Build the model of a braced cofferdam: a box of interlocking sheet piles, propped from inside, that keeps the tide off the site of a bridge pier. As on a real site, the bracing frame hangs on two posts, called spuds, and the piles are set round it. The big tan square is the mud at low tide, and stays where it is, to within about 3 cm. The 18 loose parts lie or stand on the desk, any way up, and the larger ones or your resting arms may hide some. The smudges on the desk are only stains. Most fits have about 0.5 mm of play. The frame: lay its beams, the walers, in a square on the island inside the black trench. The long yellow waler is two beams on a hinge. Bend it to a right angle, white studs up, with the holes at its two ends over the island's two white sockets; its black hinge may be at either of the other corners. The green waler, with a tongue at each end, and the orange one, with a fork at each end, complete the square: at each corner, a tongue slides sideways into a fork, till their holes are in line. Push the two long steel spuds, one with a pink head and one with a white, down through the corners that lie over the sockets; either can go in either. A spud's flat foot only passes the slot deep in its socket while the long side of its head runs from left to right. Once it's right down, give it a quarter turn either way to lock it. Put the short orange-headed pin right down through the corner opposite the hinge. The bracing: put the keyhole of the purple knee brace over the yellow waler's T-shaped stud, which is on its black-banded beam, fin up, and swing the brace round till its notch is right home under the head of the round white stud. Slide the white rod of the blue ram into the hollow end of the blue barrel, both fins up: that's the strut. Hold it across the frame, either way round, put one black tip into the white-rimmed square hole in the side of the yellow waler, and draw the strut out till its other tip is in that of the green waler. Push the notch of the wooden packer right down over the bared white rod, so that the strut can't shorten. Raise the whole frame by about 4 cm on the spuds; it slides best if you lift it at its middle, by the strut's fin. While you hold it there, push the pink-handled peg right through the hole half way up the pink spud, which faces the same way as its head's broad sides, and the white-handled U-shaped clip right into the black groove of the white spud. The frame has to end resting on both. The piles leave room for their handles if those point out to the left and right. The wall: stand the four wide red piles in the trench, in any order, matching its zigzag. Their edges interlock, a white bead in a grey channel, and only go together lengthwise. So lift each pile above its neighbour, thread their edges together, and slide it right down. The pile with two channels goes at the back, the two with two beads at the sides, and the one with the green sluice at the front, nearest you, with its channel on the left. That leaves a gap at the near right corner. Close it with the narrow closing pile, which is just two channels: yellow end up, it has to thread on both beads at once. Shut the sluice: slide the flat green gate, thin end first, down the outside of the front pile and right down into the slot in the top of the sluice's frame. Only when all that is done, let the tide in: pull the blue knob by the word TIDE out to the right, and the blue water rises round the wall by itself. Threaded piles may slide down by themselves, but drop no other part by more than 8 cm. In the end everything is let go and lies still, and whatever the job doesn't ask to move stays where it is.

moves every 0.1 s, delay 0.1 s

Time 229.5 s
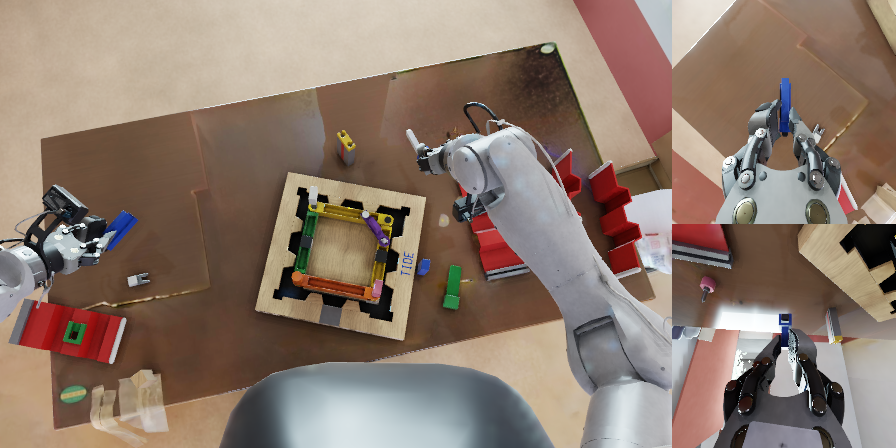C574 R545724348480588543409499458010e595667252 L394729313545569557578501438010e373627222

R496498485500492500491 L527496499500508500491
R496499484500492500491 L526496499500508500491
R493499480500489501491 L532496498501510500491
R492499477500488501491 L540495498501512500491
